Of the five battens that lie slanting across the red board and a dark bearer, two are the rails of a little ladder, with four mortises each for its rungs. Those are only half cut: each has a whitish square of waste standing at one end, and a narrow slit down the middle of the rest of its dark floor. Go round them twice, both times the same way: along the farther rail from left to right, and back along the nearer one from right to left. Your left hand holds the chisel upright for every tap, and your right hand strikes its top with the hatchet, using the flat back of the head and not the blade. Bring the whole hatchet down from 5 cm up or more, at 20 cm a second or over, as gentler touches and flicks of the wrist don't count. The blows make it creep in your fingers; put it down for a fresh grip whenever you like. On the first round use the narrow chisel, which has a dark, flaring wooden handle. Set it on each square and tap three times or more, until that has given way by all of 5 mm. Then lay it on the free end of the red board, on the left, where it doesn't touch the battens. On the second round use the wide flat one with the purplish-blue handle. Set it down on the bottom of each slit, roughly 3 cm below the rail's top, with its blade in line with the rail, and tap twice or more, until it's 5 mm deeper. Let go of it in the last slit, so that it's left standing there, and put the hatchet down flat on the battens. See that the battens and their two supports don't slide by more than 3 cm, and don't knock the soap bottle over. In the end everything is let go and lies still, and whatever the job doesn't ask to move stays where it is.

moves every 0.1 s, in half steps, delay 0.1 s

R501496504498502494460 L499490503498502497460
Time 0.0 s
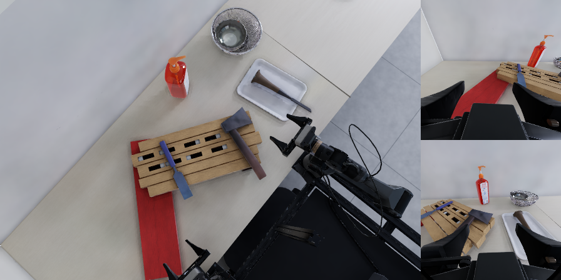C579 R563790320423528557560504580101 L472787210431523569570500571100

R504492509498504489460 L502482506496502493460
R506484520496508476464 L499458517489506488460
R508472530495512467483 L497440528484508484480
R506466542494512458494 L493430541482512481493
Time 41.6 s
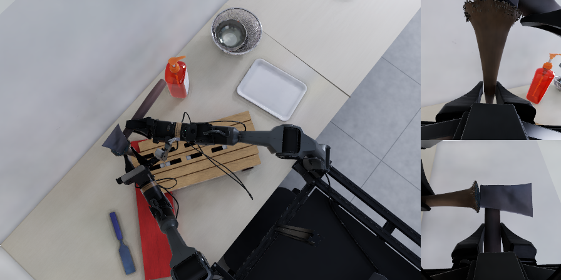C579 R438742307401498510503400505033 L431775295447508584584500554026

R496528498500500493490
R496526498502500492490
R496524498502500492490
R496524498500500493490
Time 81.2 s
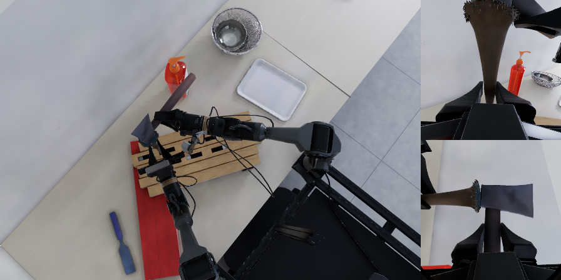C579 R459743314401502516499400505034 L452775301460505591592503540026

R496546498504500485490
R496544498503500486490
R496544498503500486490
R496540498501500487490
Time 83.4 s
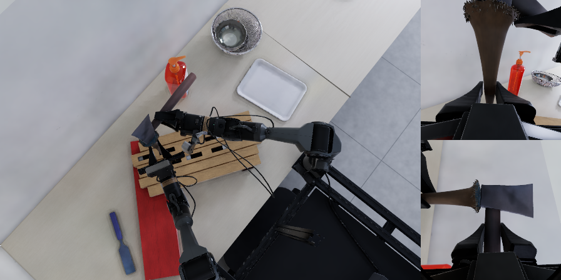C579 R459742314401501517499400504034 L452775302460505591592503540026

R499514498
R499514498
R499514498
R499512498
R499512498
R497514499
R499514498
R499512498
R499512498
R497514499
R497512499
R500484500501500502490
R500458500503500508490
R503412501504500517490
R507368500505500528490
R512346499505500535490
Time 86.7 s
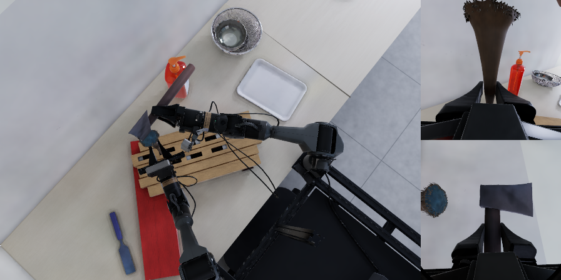C579 R460723313402489516511401499033 L452775302460505591592503540026

R495510503
R495510503
R495510503
R497510502
R497508502
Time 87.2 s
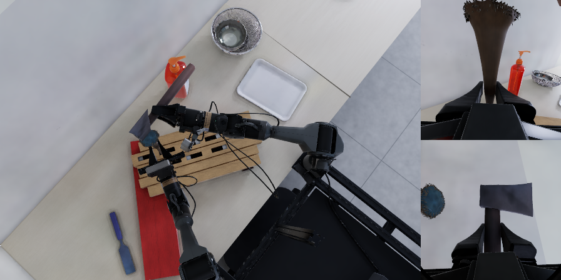C579 R460722313402489516512401500033 L452775302460505591592503540026

R497506502
R498504501
hold
hold
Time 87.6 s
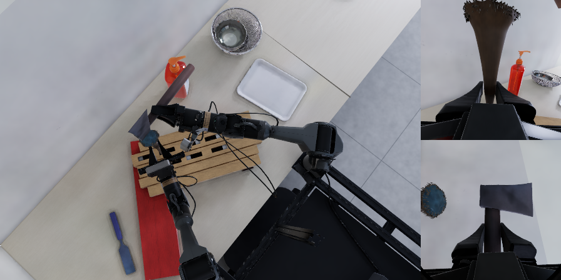C579 R459723314402489516511401501033 L452775302460505591592503540026

hold
R493554500499500488490
R484654501495500467490
R486700500493500457490
R487664499495498465490
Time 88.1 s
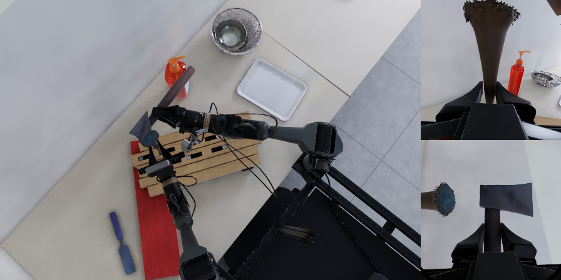C579 R459732314401495516505400501033 L452775302460505591592503540026

R492600498497498478490
R497548495503498486490
R497548495504500485490
R495548496503500486490
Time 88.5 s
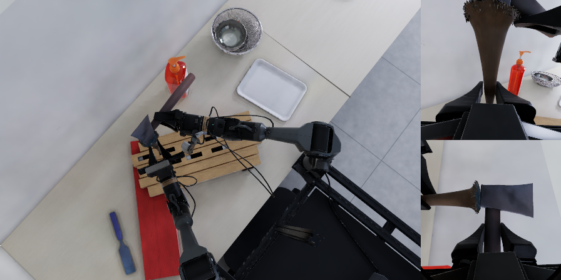C579 R459742314401502516499400505034 L452775301460505591592503540026

R497548495504500485490
R498546497503500486490
R496544498501500487490
R496542498501500487490
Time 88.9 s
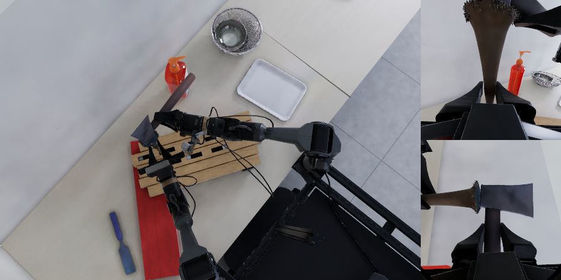C579 R459742314401502516499400504033 L452775301460505591592503540026

R497540499501500487490
R497538499501500487490
R497536499501500487490
R497536499502498489490
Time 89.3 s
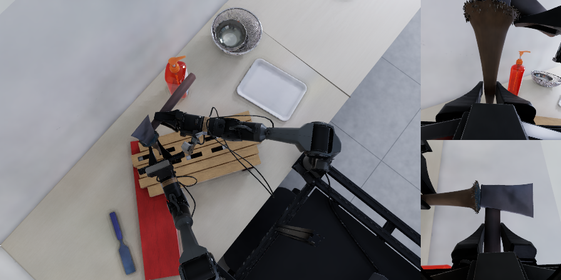C579 R459742314401502516499400504033 L452775301460505591592503540026

R497534499501498490490
R497532499501500490490
R497530499501500490490
R497528499502500492490
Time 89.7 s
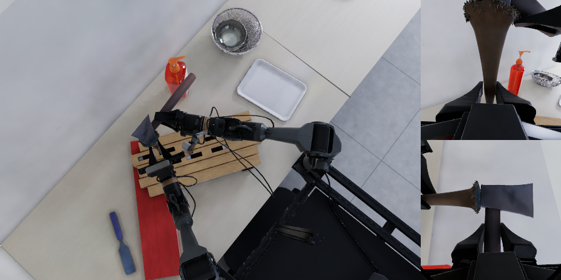C579 R459742314401502516499400504033 L452775302460505592592503540026

R497526499502500492490
R497526499502500492490
R497524499502500492490
R497522499501500494490
R497520499501500494490
R497520499501500494490
R497518499501500494490
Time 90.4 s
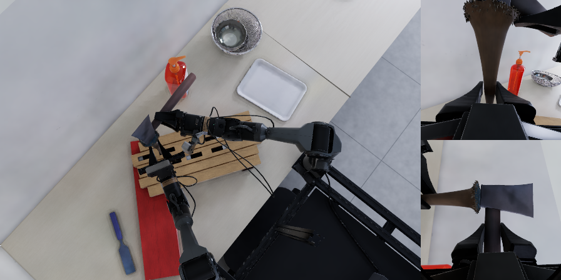C579 R459742314401502516499400504033 L452775302460505592592503540026

R497518499
R497516499
R497516499
R497516499
R497514499
R497514499
R497514499
R497514499
R497514499
R497514499
R497514499
R497514499
R497514499
R497496499502500499490
R498478501502500503490
R501450502502500511490
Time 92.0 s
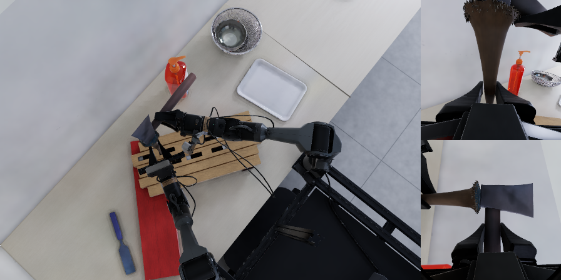C579 R459742314401502517499400504033 L452775302460505592592503540026

R501422502503500515490 L500498500
R504398502503500522490
R512372504503502529490 L500492500501500502490
R519348507503502537490 L500486500504500502490
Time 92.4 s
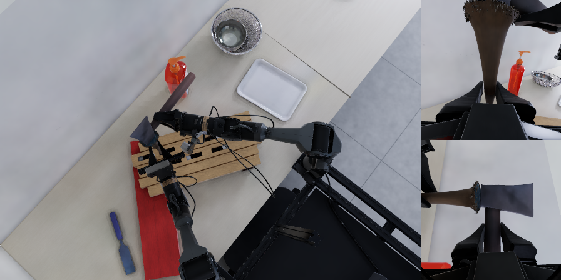C579 R459742314401505516496400502033 L452775301460505591592503540026

R520354508501502538490 L500488500
R527330508497502545490 L500482500505500504490
R529332507496502548490 L500482500505500504490
R529336507496502548490 L500482500505500504490
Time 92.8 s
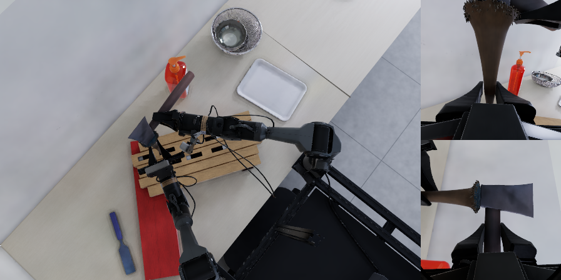C579 R458741314402507516492400499033 L452775301460505591592502540026

R529336507496502548490 L500482500505500504490
R529338507495502549490 L500482500505500504490
R529338507495502549490 L500484500505500504490
R529338507493502550490 L500484500505500504490
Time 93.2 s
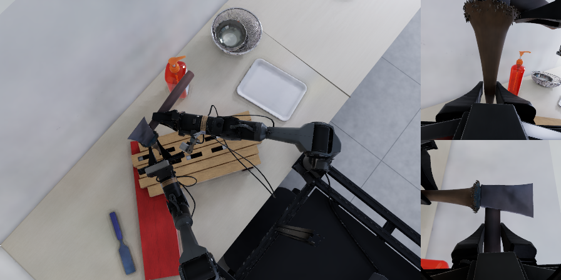C579 R458741314402508516492400498033 L452775301460505591592502540026

R529344507495502549490 L500484500505500504490
R526350507495502547490 L500484500
R527356504495500547490 L500486500
R524370500497500543490 L500486500
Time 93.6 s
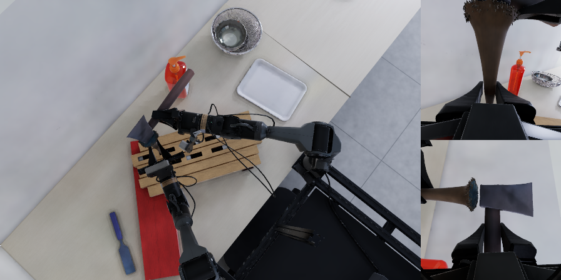C579 R458738315402506517494400499033 L452775301460505591592502540026

R534368501501500540490 L502476499506500506490
R538372506505502535490 L502466496509500506490
R538390510506504530490 L502458496512500507490
R539402515507504524490 L503446493514500507490
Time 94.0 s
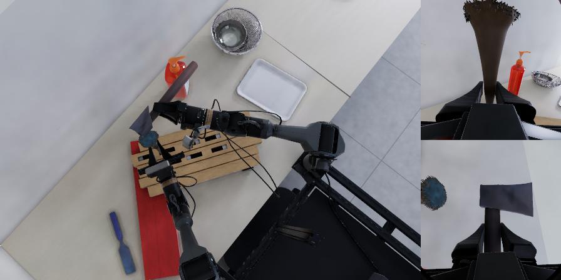C579 R462720316402491518509400501033 L452775301460505591592502540026

R540410517506506520490 L505432489516500506490
R537422516504504517490 L505428489517500508490
R541424514506506516490 L505430489514500507490
R543424514504506517490 L505438489514500507490
